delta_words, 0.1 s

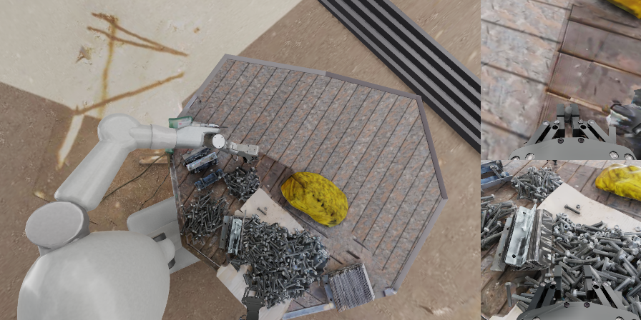R 55 796 -412, 11 47 88, 99 -1 -12, 24. L 81 943 124, 76 62 -18, -23 0 -97, 7. Camera 970, 0 99 11, 100 0 0

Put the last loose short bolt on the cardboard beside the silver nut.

R right 0 open 1 L right 1 up 27 near 3 tipaway 0 close 7
